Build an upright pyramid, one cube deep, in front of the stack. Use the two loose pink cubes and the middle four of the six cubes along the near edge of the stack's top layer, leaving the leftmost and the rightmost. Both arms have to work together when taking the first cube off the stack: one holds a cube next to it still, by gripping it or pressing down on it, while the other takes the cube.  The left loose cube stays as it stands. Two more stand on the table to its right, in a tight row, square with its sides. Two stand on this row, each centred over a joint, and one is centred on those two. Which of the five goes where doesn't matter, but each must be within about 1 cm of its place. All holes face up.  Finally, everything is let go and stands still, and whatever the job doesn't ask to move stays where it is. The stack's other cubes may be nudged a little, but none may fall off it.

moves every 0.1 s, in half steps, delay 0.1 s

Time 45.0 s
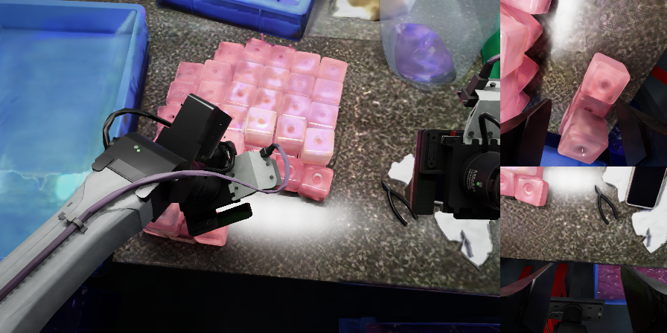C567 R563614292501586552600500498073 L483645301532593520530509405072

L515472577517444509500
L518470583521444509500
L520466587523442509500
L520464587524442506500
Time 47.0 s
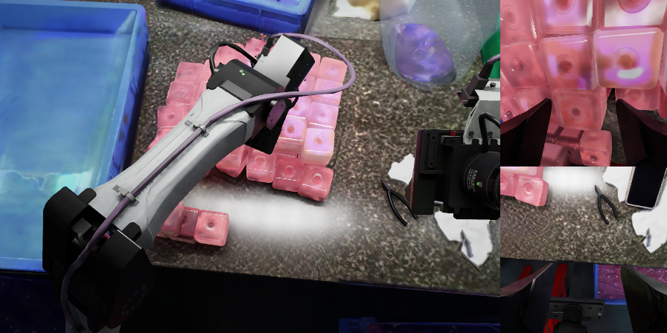C567 R563614292501586552600500498073 L492647332485587548592530474072

L497480512513490507500
L497480512511492507500
L499482510511494507500
L499482510510496505500
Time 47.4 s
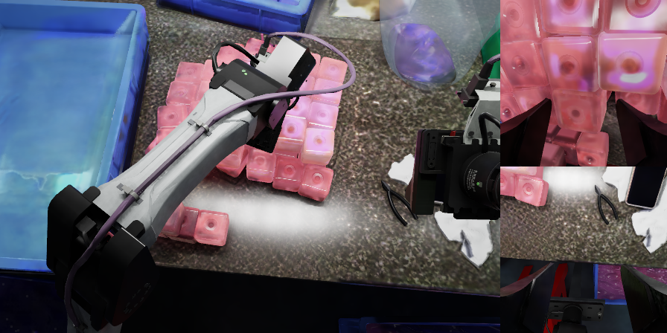C567 R563614292501586552600500498073 L492647333483586548592531477072

L499484508508496505500
L496488506506498504500
L496492506
L498498502
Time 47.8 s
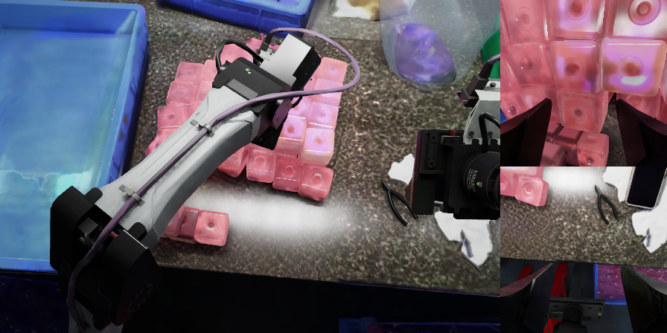C567 R563614292501586552600500498073 L492645334481584551592534480072

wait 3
L500508498
L500514494
L498520494
L498526494
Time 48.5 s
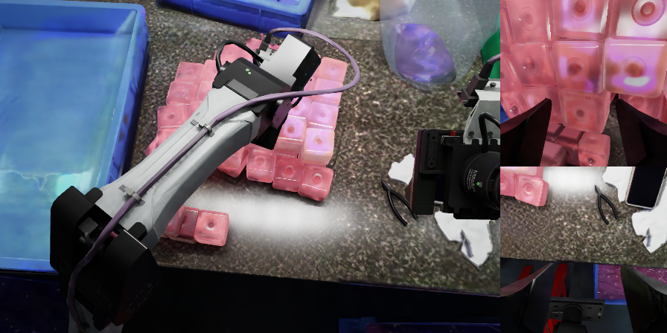C567 R563614292501586552600500498073 L491646333479584550591535479072

L502522498
L504520502
L504516502
L506514504
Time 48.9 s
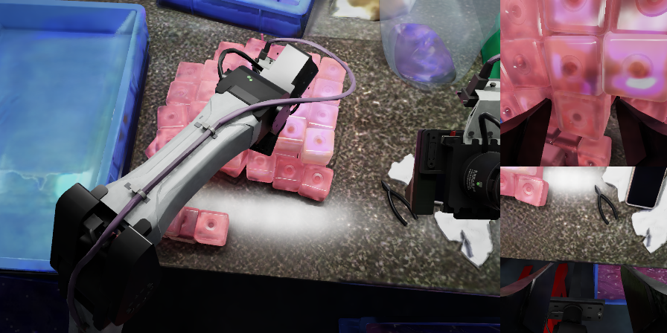C567 R563614292501586552600500498073 L491650332478584549591536479072

L510510501503500490500
L514508499501500482500
L514506495496500466495
L513500491493500452495
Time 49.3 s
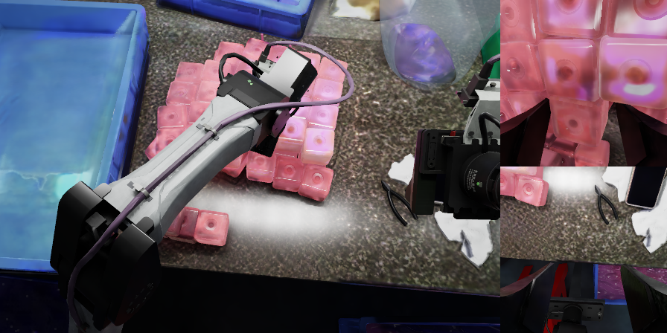C567 R563614292501586552600500498073 L491652333479584550591535479071

L515494487492502444493
L517494487490502443495
L515498487493504456495
L515502489494504468500
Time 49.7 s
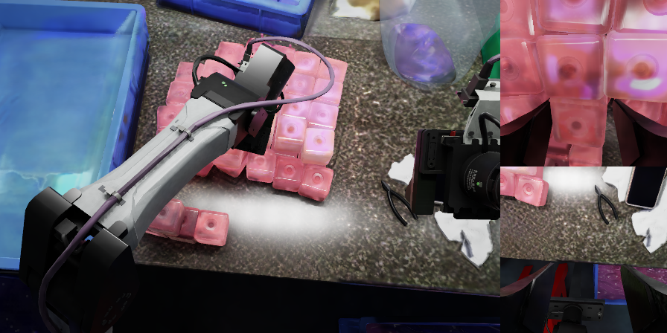C567 R563614292501586552600500498073 L490652332495588547597516480063

L515500489497504478500
L513496491499504482500
L510490493499502484500
L510488493499502484500
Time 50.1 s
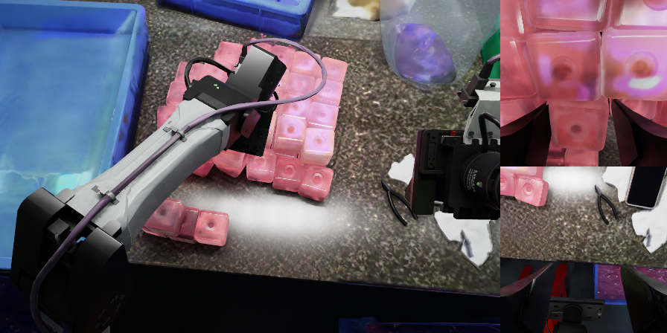C567 R563614292501586552600500498073 L491654331499589546597512479062

L508486495501502486500
L508486495501502486500
L506486498501502488500
L506486500501500490500
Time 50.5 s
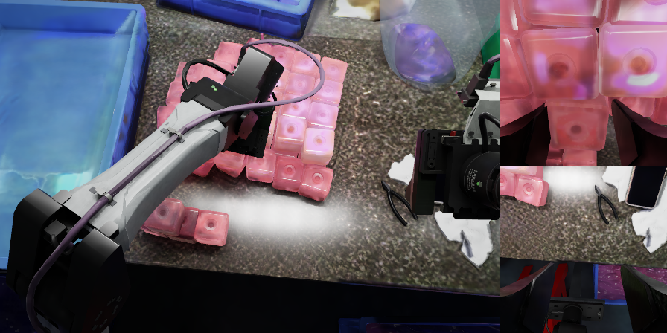C567 R563614292501586552600500498073 L492654330502589545597508478062

L504488504502500494500
L502492504
L500496504
L500496504
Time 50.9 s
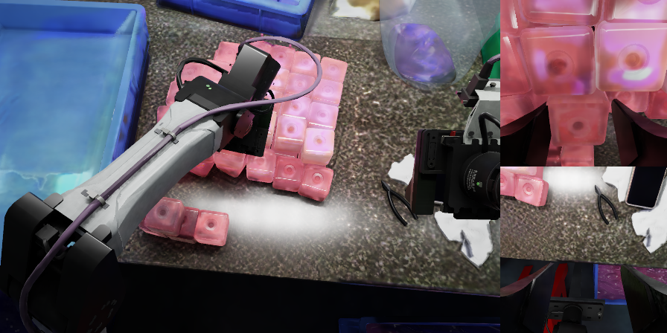C567 R563614292501586552600500498073 L492653330505589544597505478062

L500496504
L500496502
L498496502
L498496502
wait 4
L500500502502500502475
L500500502502500500475
L500500502502500500484
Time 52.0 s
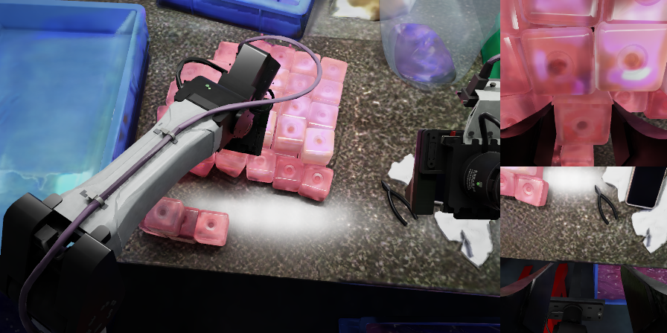C567 R563614292501586552600500498073 L492652330505589545597505478045

L500500500500500500492
L500502498500500502492
L500502498500500502493
L501482492
L507462484
L504452472498512502490
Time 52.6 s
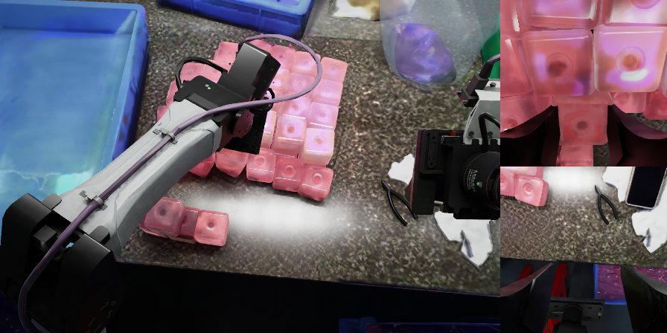C567 R563614292501586552600500498073 L492652330506589546598505478045

L501448460498524502490
L503460452498538500490
L502480444496550502490
L500508438492556503490
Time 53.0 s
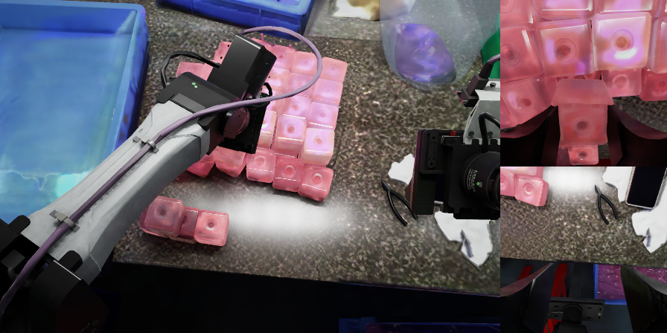C567 R563614292501586552600500498073 L491643326511587547595505469044

L504520444492560503490
L507518451494562500490
L507510457496562498490
L505506460498562496490
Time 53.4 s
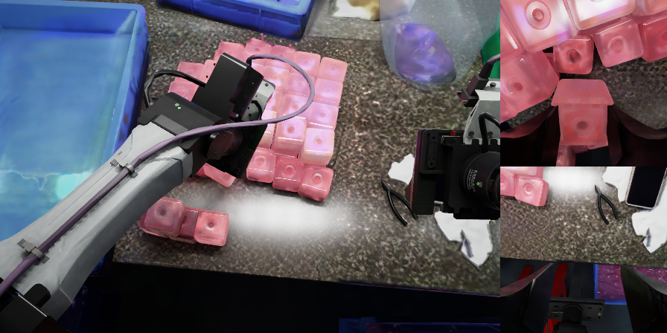C567 R563614292501586552600500498073 L489645317521590539583505445044

L503506460498562496490
L499510458498560496490
L497512458498560496490
L497512456496562496490
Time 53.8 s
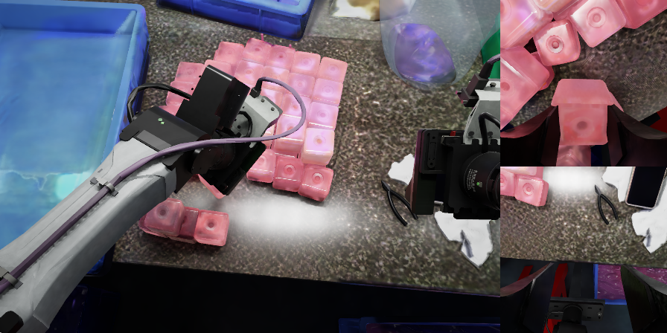C567 R563614292501586552600500498073 L488646311531590532566504425044

L497512456496562496490
L497512454496562496490
L492516446492562497490
L490516443490562499490
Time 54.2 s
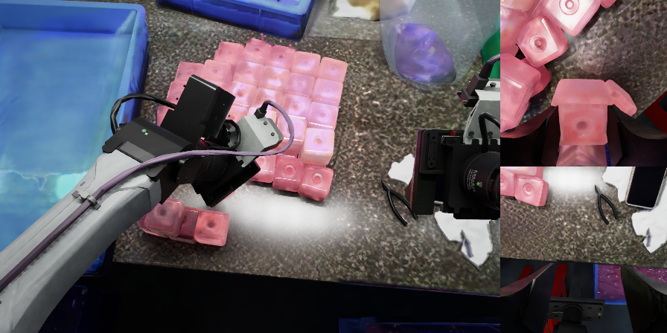C567 R563614292501586552600500498073 L487646307539589525544505411044

L486518439490562499490
L484520435488562499490
L484522433488562499490
L482522435486560499490
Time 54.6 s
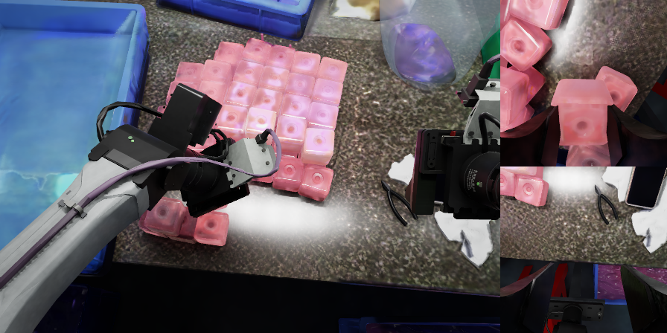C567 R563614292501586552600500498073 L484647301544589514520506402044

L484522437486556499490
L484520441486548499490
L486520447486538497490
L487518453486530497490
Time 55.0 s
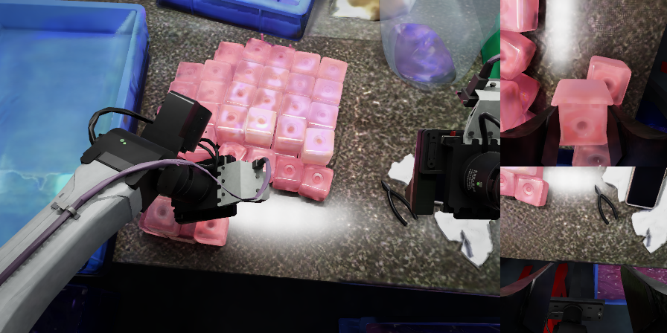C567 R563614292501586552600500498073 L482649298545589505500506400044

L487518459486526497504
L487518461486522497500
L487518459484522497490
L489518459484518497490
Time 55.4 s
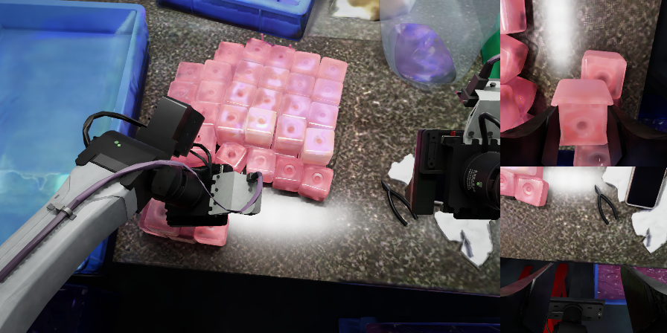C567 R563614292501586552600500498073 L479651296545589501489506401044

L494514462484514499490
L496512464484510499504
L496510466484508499500
L498510466482506499490
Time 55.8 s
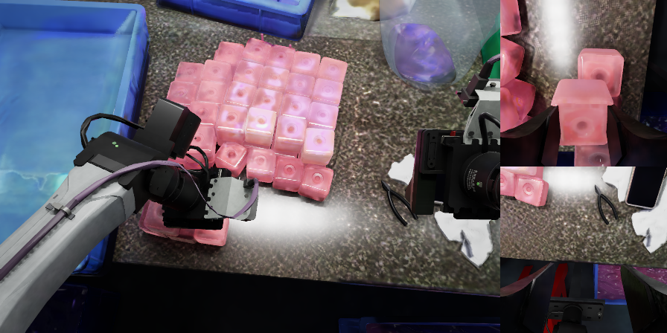C567 R563614292501586552600500498073 L479651295546589500485507401044

L498510466482506499490
L498510468484504499504
L499510478488502501500
L499508486492500501490
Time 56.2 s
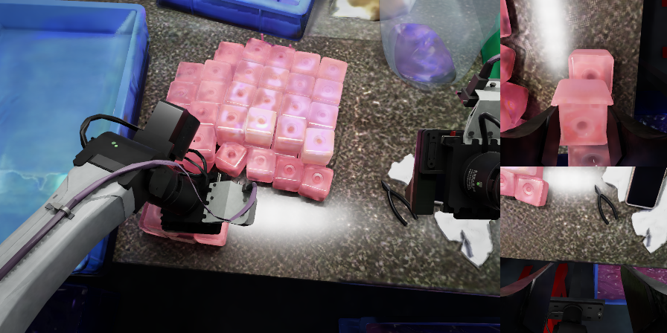C567 R563614292501586552600500498073 L478651292546589494483502401044

L500506494
L500506498496500500504
L500504500
L500504502
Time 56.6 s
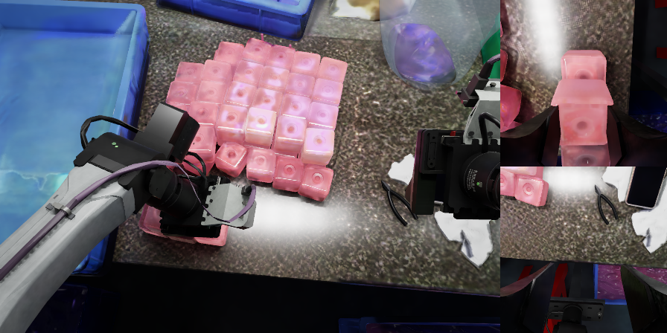C567 R563614292501586552600500498073 L478652291546588492483500401044

L500504502500500500490
L500504504
L500502504500500500504
hold
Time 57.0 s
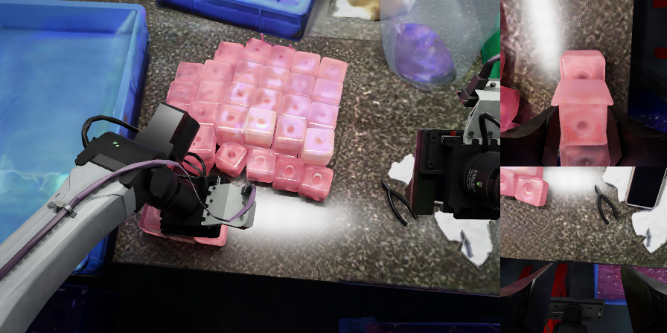C567 R563614292501586552600500498073 L478652291546588491483499401043

hold
L502498504
L502498502
L502498502
L502498504502500500490
L500500504502502500504
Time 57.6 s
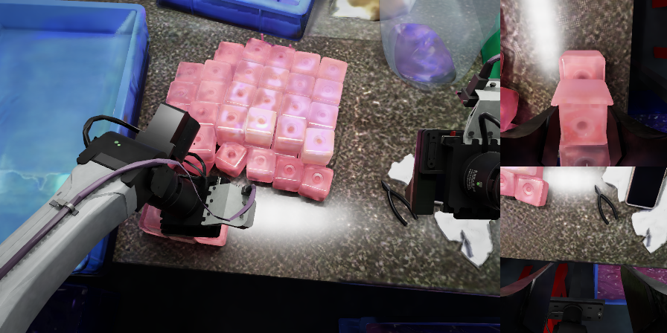C567 R563614292501586552600500498073 L478653291546588491483499401043

L500500502502502500530
L502500502502502500530
L500500502502500500520
hold
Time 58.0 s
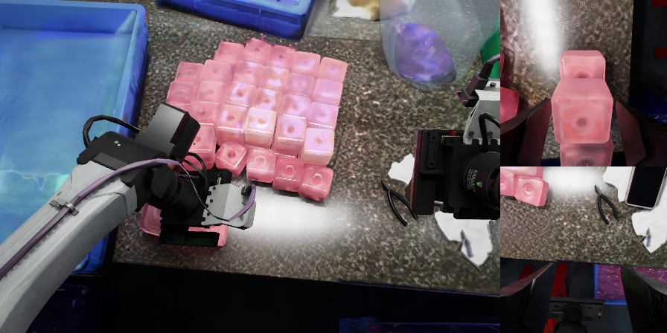C567 R563614292501586552600500498073 L478653291546588491482499402072

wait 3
L500474502
L500448502
L500430506504488502500
L501422508506474504500
L497436510507460508500
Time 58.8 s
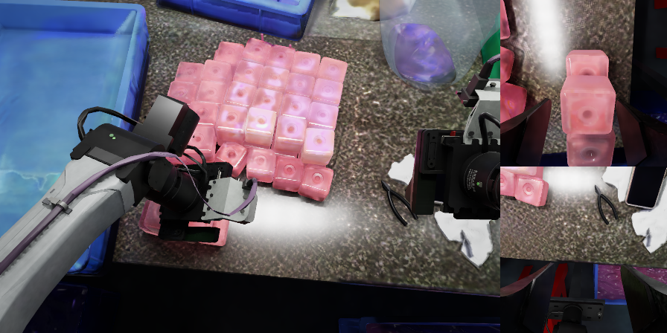C567 R563614292501586552600500498073 L479647293547588494485501401072

L491444517507450512500
L494452530509446511500
L495458542513444511500
L496462554515440511500
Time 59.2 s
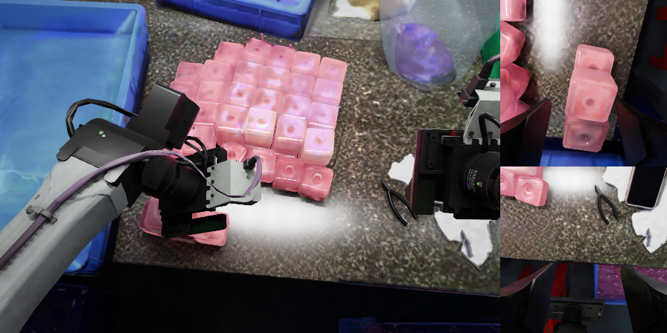C567 R563614292501586552600500498073 L478642295543590503507500400072

L500464562519440511500
L503468572521440511500
L503474578521440511500
L503482582519438511500
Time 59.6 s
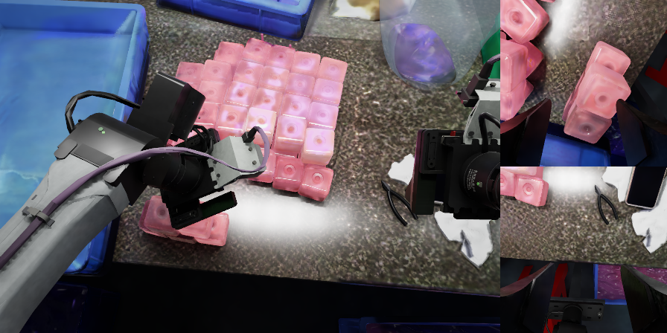C567 R563614292501586552600500498073 L478639301535592517532505405072

L501482582519438511500
L503480582521438509500
L503478582523438509500
L503480582523438509500
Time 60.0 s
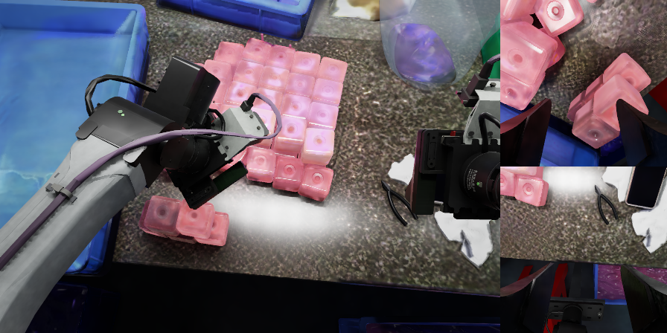C567 R563614292501586552600500498073 L478640310524593528555511417072

L503480580523438511500
L501484576523438511500
L499484572523438511500
L496488566523438511500
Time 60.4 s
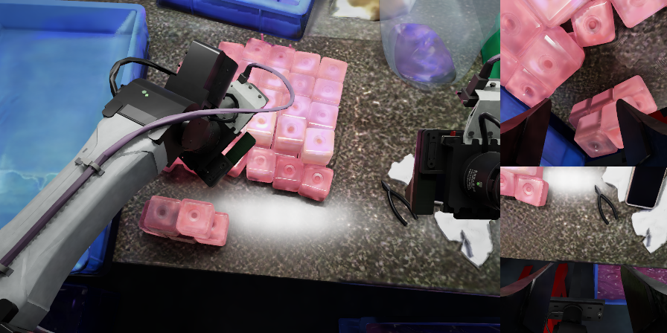C567 R563614292501586552600500498073 L478640319511592537573517434072

L496488562523438511500
L496494554523438511500
L493496549521438513500
L492494533517452511500
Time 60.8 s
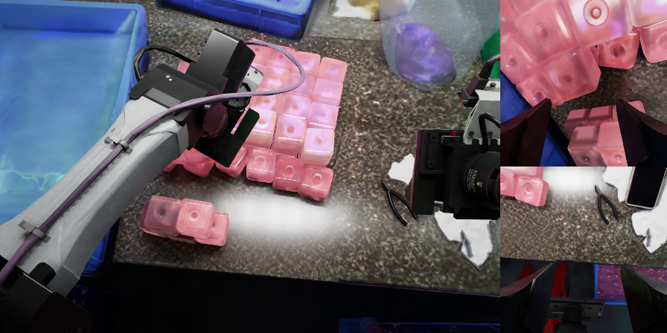C567 R563614292501586552600500498073 L479641326497590543587524457072

L490496527517454511500
L487496521517456511500
L489496523517458511500
L491500523515460513500
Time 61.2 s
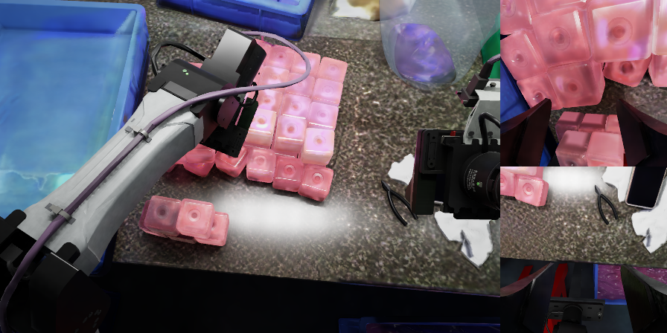C567 R563614292501586552600500498073 L478643329487588545593527474072

L491502519515462513500
L489502517515462513500
L489500513513466511500
L491494511513474511500
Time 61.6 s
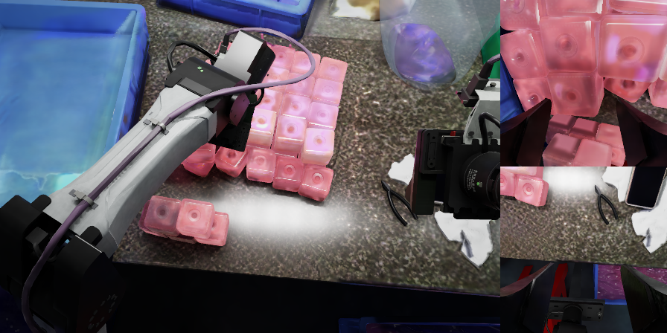C567 R563614292501586552600500498073 L478646330478587544595530489072

L493488511511482509500
L493486509511488509500
L495486508511492509500
L495488508509492509500
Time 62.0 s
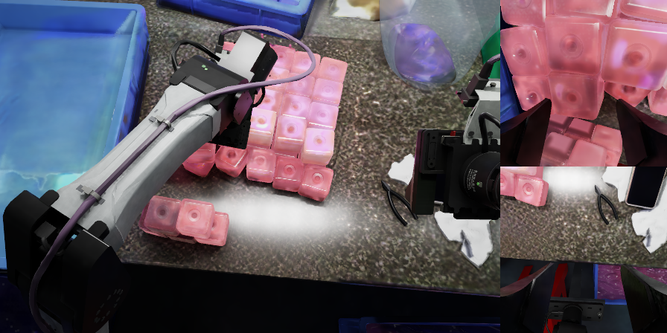C567 R563614292501586552600500498073 L478646331475586544595530494072

L495488508509494509500
L494492506506496506500
L492496503502498504500
L496498500
